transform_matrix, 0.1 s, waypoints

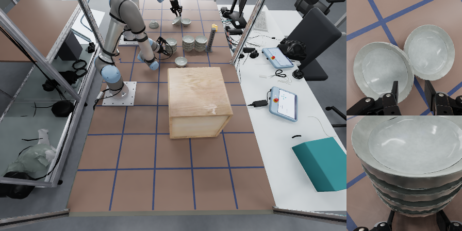R 384 106 25, 50 49 -71, 70 -72 0, 57. L 511 600 119, 36 9 -93, 83 -48 28, 39. Camera 415 -1128 997, 2 48 -88, 100 -1 2
right matrix: 0.509 0.699 0.503 0.384 0.494 -0.716 0.494 0.106 0.705 -0.002 -0.709 0.025; gripper: 0.057
left matrix: 0.422 0.831 0.362 0.511 0.872 -0.482 0.089 0.600 0.249 0.278 -0.928 0.119; gripper: 0.039

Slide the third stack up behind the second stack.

right matrix: 0.502 0.703 0.503 0.408 0.504 -0.711 0.491 0.131 0.703 0.007 -0.711 0.025; gripper: 0.058
left matrix: 0.425 0.828 0.366 0.511 0.871 -0.484 0.084 0.600 0.247 0.283 -0.927 0.119; gripper: 0.040
